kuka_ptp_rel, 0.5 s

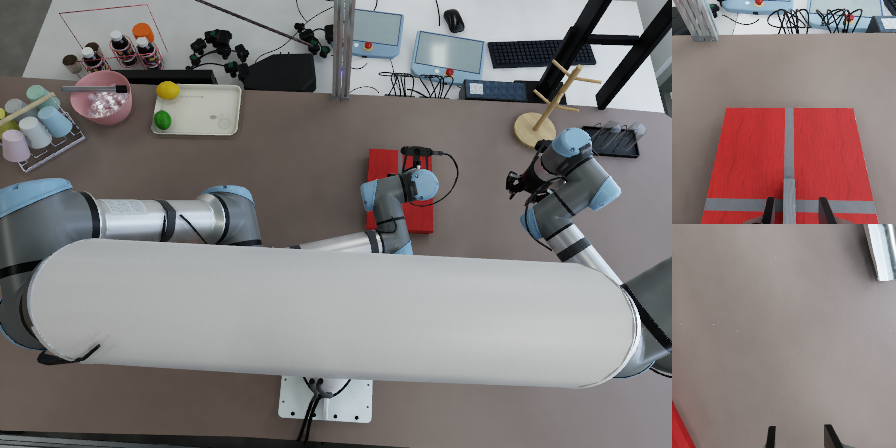R joints 66 -88 111 -91 129 59, 486 -541 204, 0 0 -100, -44 -90 0, 44. L joints -24 -173 -40 -109 -75 -73, 574 -217 139, 53 -1 -84, -2 -100 0, 39. Camera -140 -2 1443, 39 0 -92, 4 -100 2

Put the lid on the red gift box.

L: PTP_REL {A1 -0.13, A2 -0.07, A3 -0.76, A4 0.81, A5 -0.11, A6 0.08}
L: GRIP(39.4)
